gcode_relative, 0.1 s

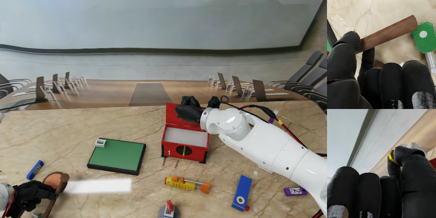R 651 -93 227, 88 -21 -43, -23 -97 1, 1, tips 18 -139 179, 15 -151 180, -3 -130 114, 11 -124 105, 25 -126 96. L 382 385 61, 10 -94 -33, 39 34 -85, 12, tips -6 143 198, -10 155 184, -25 138 99, -4 131 97, 12 130 94. Camera 33 23 810, 70 -2 -71, -5 -100 -2

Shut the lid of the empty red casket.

T1 G91 G1 X-15.2 Y3.8 Z-0.6 A0.2 B1.2 C0.2 S0.0
T2 G91 G1 X-0.3 Y-8.7 Z-1.1 A4.6 B-3.6 C-3.7 S0.0
